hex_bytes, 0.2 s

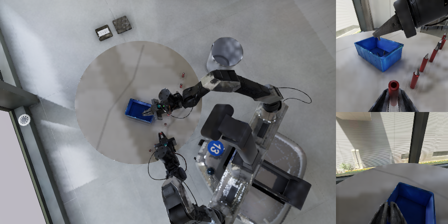R -114 981 179, -87 45 -19, -21 1 98, 4. L -33 1024 78, -30 58 75, 93 0 37, 11. Camera 1508, 0 98 19, 100 0 0

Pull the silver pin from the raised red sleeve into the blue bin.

7A08508837AB7A583BFFF7CE80E81C8367F87DEFFF
